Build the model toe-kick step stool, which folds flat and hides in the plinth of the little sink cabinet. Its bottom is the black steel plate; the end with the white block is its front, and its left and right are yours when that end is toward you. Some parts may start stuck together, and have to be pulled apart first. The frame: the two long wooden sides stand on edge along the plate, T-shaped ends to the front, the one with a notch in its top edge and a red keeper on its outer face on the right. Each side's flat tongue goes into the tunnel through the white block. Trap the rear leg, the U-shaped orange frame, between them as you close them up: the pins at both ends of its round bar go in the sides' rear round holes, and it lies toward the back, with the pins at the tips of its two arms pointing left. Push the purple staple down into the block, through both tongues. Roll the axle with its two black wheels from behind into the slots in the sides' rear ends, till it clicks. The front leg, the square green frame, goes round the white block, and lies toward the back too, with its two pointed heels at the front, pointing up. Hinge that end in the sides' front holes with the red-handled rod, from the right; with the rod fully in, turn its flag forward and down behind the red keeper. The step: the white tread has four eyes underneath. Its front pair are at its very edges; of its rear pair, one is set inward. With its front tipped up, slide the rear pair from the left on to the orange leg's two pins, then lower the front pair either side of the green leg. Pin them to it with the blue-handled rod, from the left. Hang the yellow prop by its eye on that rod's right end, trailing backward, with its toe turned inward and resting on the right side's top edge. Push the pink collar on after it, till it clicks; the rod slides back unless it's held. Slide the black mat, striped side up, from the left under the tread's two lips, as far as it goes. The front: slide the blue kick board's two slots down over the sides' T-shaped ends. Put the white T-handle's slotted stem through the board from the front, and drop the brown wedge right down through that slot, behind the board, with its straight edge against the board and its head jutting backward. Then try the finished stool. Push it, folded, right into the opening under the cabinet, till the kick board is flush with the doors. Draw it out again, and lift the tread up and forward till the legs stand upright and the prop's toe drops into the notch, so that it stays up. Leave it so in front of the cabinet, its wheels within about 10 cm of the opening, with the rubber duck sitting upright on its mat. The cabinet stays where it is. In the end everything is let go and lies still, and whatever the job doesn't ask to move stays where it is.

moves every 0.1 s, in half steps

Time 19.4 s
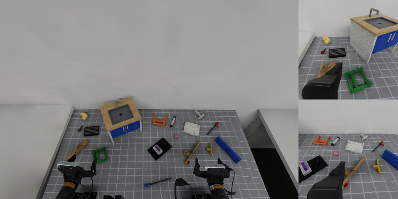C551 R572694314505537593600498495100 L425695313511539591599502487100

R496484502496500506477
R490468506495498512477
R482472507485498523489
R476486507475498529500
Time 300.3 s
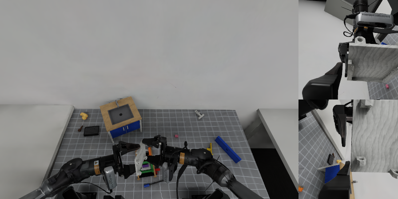C551 R494655308404515523495408538083 L493652299597506524504592462099

L516500507
L512500507
L508500506
L506502504
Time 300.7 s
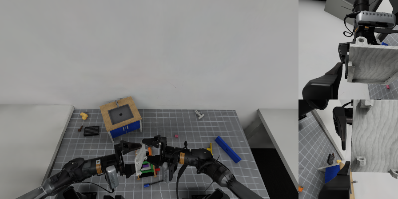C551 R494655308404515523495408538083 L494652300597506524504592462099

L506500504
L504500504
L504500502
L502500502500500500460
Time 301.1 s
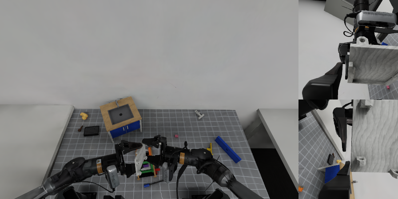C551 R494655308404515523495408538083 L495652300597506524504592462092

L502502500500500500460
L500500500500500500460
L500500500500500500460
L500500500500500500460
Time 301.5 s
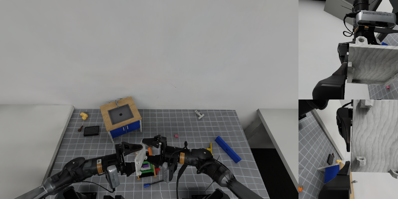C551 R495655308404515523495408538083 L495652300597506524504592462084

hold
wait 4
R500500500500500500516
R500500500500500500516
R500502500500500500513
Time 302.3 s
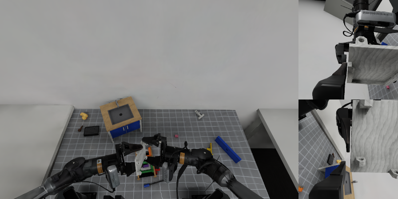C551 R495655308404515523495408538098 L495652300597506524503592462084

hold
hold
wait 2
R514500497
R524498495
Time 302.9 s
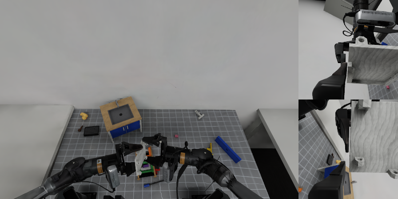C551 R495654308404514523496407538098 L495652300597506524503592462084

R530498491
R522506491
R518508491
R518508493
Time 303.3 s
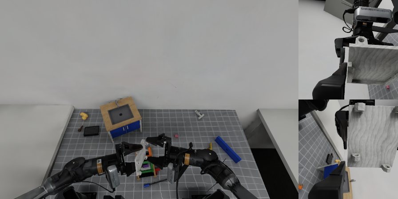C551 R499653307404513523496407537098 L495652300597506524503592462084

R520508493
R520508493
R520508493
R516508493
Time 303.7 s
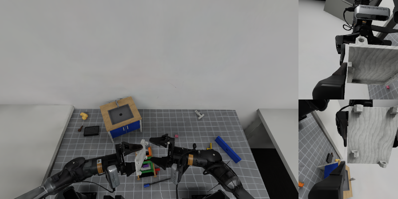C551 R502653307404513523496407537098 L495652300597506524503592462084

R510508496
R506510496
R504510498
R504510498
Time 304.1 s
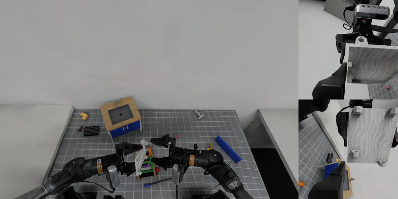C551 R502653306403513523496407537098 L495652300597506524503592462084

R504510498
R502508498
R500504500
hold
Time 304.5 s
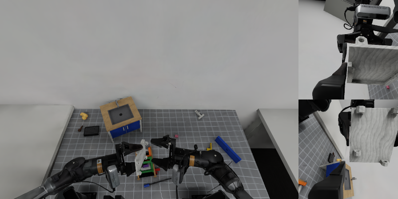C551 R503654306404514522495408538098 L495652300597506524503592462084

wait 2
R505508520494506498500 L498502508492496498490
R510514540490512499500 L499506516486492499490
R513526561484518497500 L495512524476488499490
R512534578478522495500 L494516530470484499490
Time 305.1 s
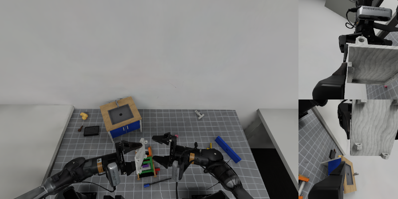C551 R504657311405517527496410543098 L494653303596508528506590456084

R512532576478522497500 L494516530470484498490
R510536580476522497500 L494518532468482498490
R510542580474520497500 L494520532466482498490
R508540572476518497500 L493520528470484498490
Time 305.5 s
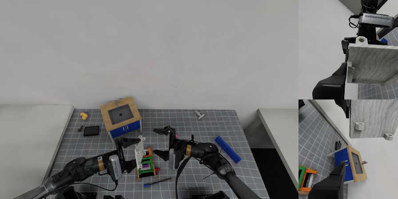C551 R505665322409525533498418557098 L493655307593512535512581443084

R507546570476520497500 L491520528470484498490
R507552570474520495500 L491520526468484498490
R509550566476518495500 L491520524470484498490
R511554564476518495500 L491522526470482498490
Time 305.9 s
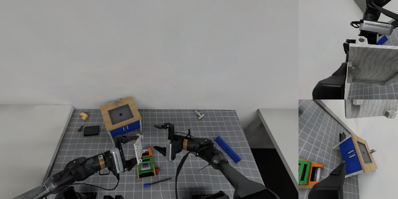C551 R506674331413533536501427569098 L492658311589517542518572433084

R511560562476520495500 L489524527468482496490
R511558558476518495500 L491522524470484496490
R515562555476518495500 L489522523470484496490
R515566553476518495500 L487524523470482496490
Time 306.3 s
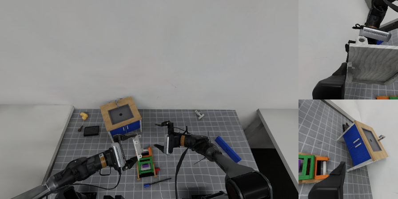C551 R508685339417542538505438579098 L490661315586522547526560424084

R514564549478518493500 L487522523472482497490
R516568547476518493500 L487524521472482497490
R518572545476520493500 L487526519470482496490
R518572543476518493500 L487526517472482495490
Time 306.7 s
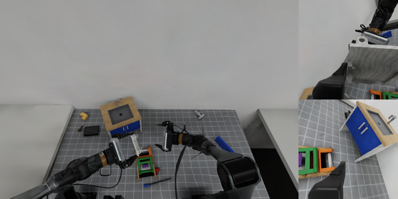C551 R510697345423551538510450586098 L488665318581528552535548419084

R520574539476518491500 L487526515470482496490
R522578537476518491500 L487528515470482496490
R524578533478518491500 L487528515472482495490
R517550525486512495500 L483530515468478496490
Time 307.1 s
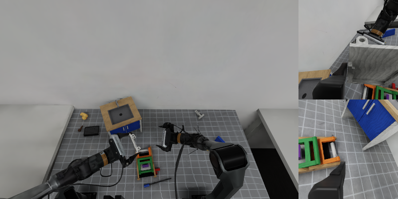C551 R514710349429560536515463592098 L485670321576535555545534417084

R509522518494508498500 L481534515464476494490
R503504514 L477538515460472494490
R503500512 L477540513460472494490
R502500510 L476540509462472492490
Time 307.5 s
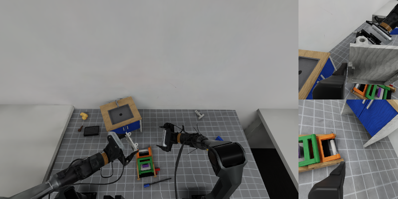C551 R514712350429561536517465592098 L482675323568545558558515420084

R500500510 L476542507462470492490
R500500508 L474542505462470494490
R502500506 L472546503462468494490
L474544501462468494490
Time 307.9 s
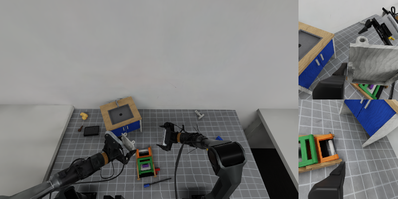C551 R514711351430560537518464592098 L477682323560555558572495430084

L474542499464468494490
L476540499466470498490
L476540499466470498490
L478538499466470496490
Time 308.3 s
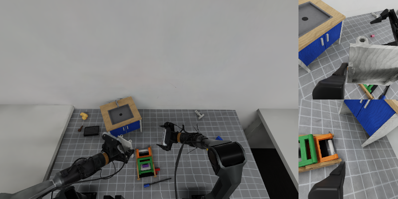C551 R514711351430560537518464592098 L473688323551565556582481447084

L482534499466468494490
L486524501476476495490
L488520503480478497490
L490520504480480497490
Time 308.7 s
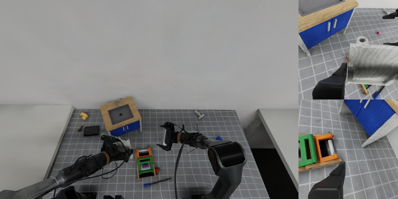C551 R514711351430560537518464592098 L471692323546572553588472462084

L490520504480478497490
L492514502486484497490
L490514502486484497490
L490516504484482497490
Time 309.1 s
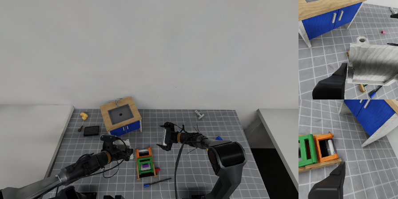C551 R514711351430560537518464592098 L471694322542576550590467473084

L490520504480478497490
L492516504484482499490
L492510504492488500490
L494504504496494500490
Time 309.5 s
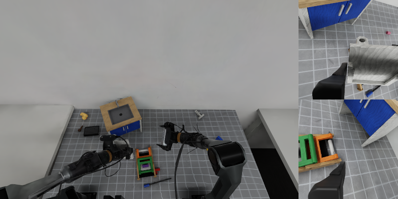C551 R514711351430560537518464592098 L470696323539579547592464483084

L494502504
L494502504
L494502504
L496502502
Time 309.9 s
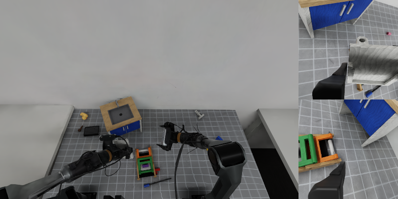C551 R514711351430560537518464592098 L470696323539579547592464484084

hold
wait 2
L498510502490490499490
L498520504480478495490
L498524504472468491490
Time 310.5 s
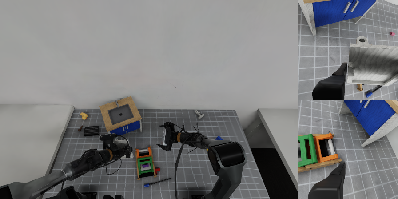C551 R514711351430561537518464592098 L470698324536582545593463492084

L500526504467464490490
L502526504467462490490
L504526504467462490490
L506524504467462490490
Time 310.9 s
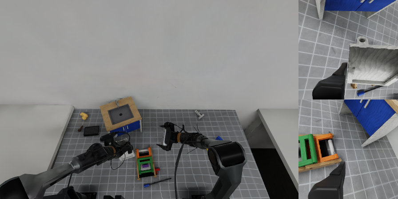C551 R514711351430561537518464592098 L470703325532588537590460518084

L506524502467462490490
L508524502467462490490
L508526500467462490490
L510524500467462490490
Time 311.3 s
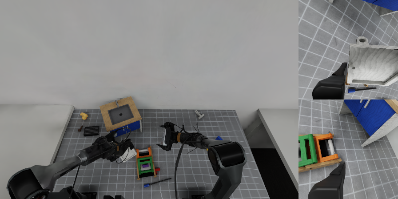C551 R514711351430561537518464592098 L471707325529592527582461542084

L510524500467462490490
L512524499467462490490
L512524499467462490490
L514522499465460490490
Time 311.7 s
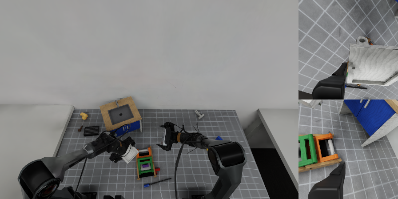C551 R514711351430561537518464592098 L473711326529594517569467564084

L516522497466460492490
L516522497466462492490
L518520497468462492490
L518520497467462490490
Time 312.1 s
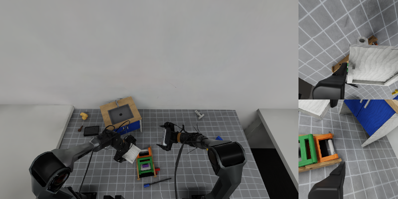C551 R514711351430561537518464592098 L476714327531595506553477582084

L520518499465462490490
L520518499465462490490
L522518499463462490490
L522516499465462490490
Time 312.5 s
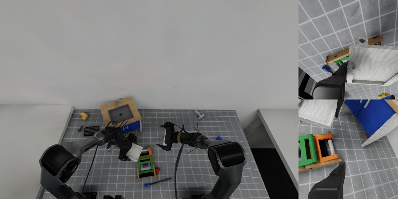C551 R514711351430561537518464592098 L480718329535594497534490594084

L524516501466462492490
L524514501464462492490
L524514501463462490490
L524512503463464490490
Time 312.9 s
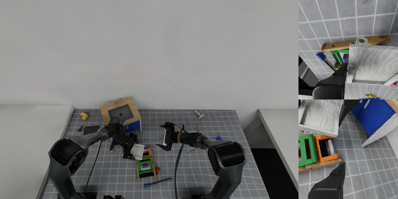C551 R514711351430561537518464592098 L483721330541590488514507599084

L526512505463464490490
L528510507463464490490
L528510507463464488490
L524516505467468490490
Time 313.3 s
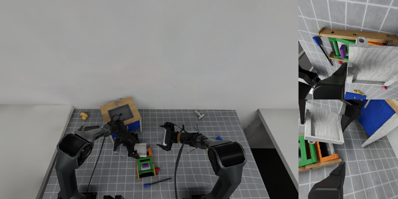C551 R514711351430561537518464592098 L487724333549585481496524597084

L520520503474474491490
L518520501480482493490
L512512497486488497490
L508510496490494499490
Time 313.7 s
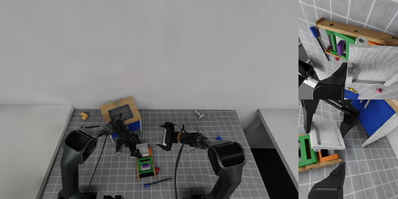C551 R514711351430561537518464592098 L489727334553582479488532594084

L506510494494496498490
L506512494494496498490
L506514494
L504516496
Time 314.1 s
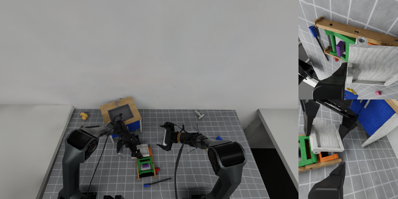C551 R514711351430561537518464592098 L490729334553582477487535593084

L504514496
L504508496
L502504496
L502502496
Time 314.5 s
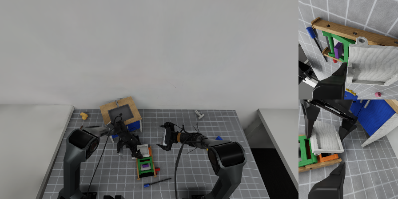C551 R514711351430561537518464592098 L490731334553581477487534593084

L502500494
L502500494
L502500496
L500500496
L500500496
L500500496
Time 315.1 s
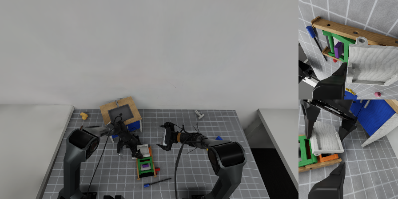C551 R514711351430561537518464592098 L490731334554581477486535593084

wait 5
L504498498
L508498498
L512498497
L516498495498502500490
L514498497
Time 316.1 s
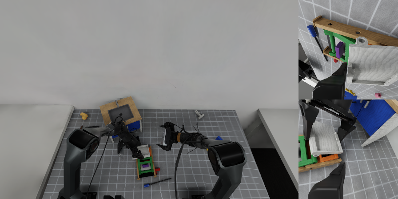C551 R514711351430561537518464592098 L491731333554581477485536592084

L510498500
L508498500
L506500498
L506500498
L506500498
L506500498
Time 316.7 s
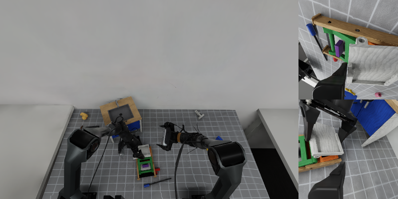C551 R514711351430561537518464592098 L492731334554581477485536592084

L504498498
hold
hold
hold
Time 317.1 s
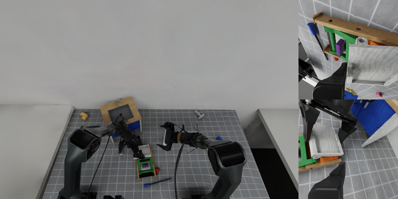C551 R514711351430561537518464592098 L493731333554581476486536592084

hold
L500502500
L502504500
L506502500
L510502501
L510500503
L512500503
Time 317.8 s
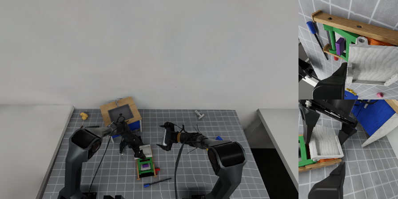C551 R514711351430561537518464592098 L494731334554581476486536592084

L512500503
L512500501
L508500502
hold
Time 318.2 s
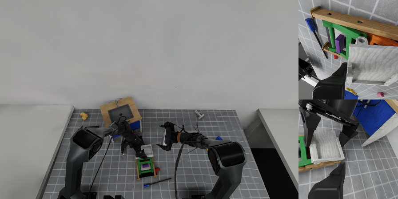C551 R514711351430561537518464592098 L496731334554581476486536592084

hold
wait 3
L500502500508500500490
L500504498514498499490
L498506498518498501490
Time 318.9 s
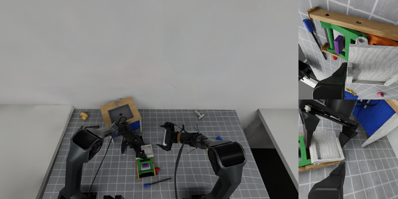C551 R514711351430561537518464592098 L496732334553582479486533593084

L498504498520498501490
L500504498520498501490
L500504500522498501490
L498504500522498501490
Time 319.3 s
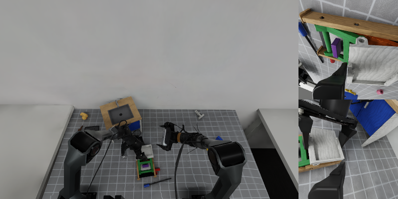C551 R514711351430561537518464592098 L496732333553584488486523596084

L498504500522498503490
L498504500520498503490
L500504500520498503490
L498504500522498503490
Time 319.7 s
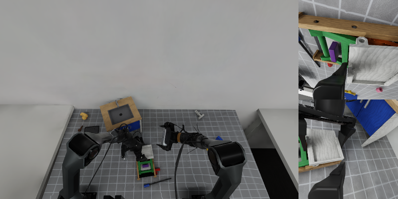C551 R514711351430561537518464592098 L496733333551586497485512598084

L498504500522498503490
L498504500522498503490
L498504500520498503490
L498502500514498501490
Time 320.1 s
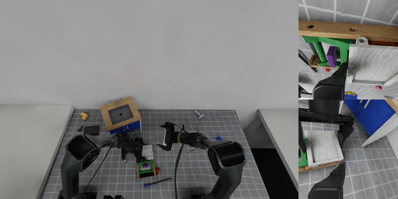C551 R514711351430561537518464592098 L496734333550586506485501599084

L496500502508498500490
hold
hold
L496500500
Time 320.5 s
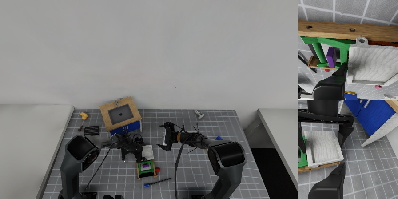C551 R514711351430561537518464592098 L496734333550586507485500599084

L496500500
hold
hold
hold
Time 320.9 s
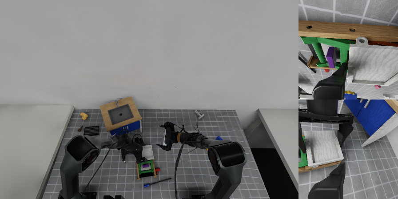C551 R514711351430561537518464592098 L496733333550586508485499599084

hold
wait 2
L498502500500500502517
L498500500500500502517
L500500500500500500514
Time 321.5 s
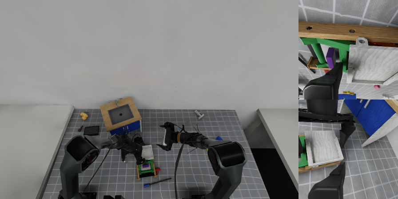C551 R514711351430561537518464592098 L496734333550586509484499599099

hold
hold
hold
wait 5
R497516488498496496460 L488476497
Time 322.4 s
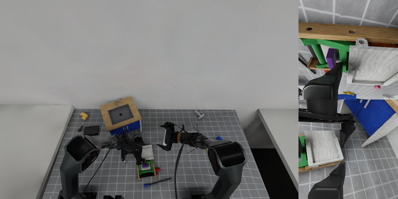C551 R514712351430561537518464592091 L496733333550586509484499599099

R495530478494492492460 L474452493
R494548462489486489460 L457446476504508502500
R494560450485482487469 L442454461508514506500
R493560446485480487483 L442466455508516508500
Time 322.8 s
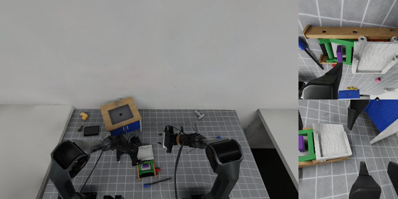C551 R514718347431566530510468594037 L490725328550586510489495599099

R495562436483478485495 L452482458512522509500
R497566430481476485500 L460494464517528511500
R497556440483480487500 L471500475515526511500
R499556438483480487500 L479504483519526511500
